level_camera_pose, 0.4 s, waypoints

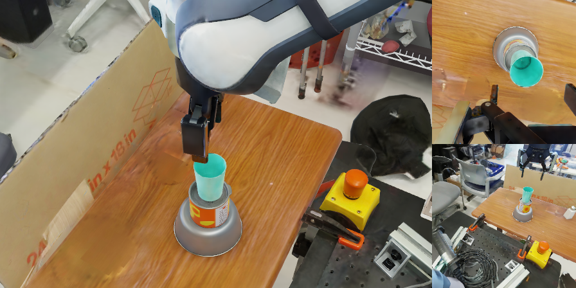R -12 569 511, 0 100 0, -23 0 -97, 76. Camera 798, 0 75 66, 100 0 0
R497642378500600500477500403076

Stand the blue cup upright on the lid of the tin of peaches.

done
